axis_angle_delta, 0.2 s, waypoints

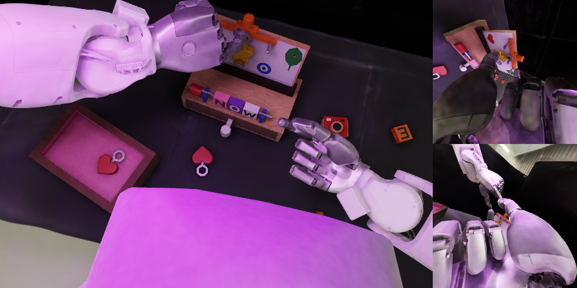R 399 -51 211, 16 81 57, -16 -55 82, 23, tips -47 -79 197, -44 -109 196, -26 -77 97, -6 -78 92, 12 -86 82. L 529 97 223, 74 -15 -66, 22 -87 44, 52, tips -52 66 197, -50 131 198, -27 81 94, -5 83 90, 13 89 80. Camera 174 24 794, 27 6 -96, 21 -98 0

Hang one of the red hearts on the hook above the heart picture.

right position: 0.0 0.0 0.0; gripper: 2.5; thumb: 0.0 0.0 0.0; index: 0.0 0.0 0.0
left position: -1.1 1.0 -1.6; rotation: 0.54 0.80 -0.27 3.7; gripper: 5.4; thumb: 0.0 0.0 0.0; index: 0.0 0.0 0.0; middle: 0.0 0.0 0.0
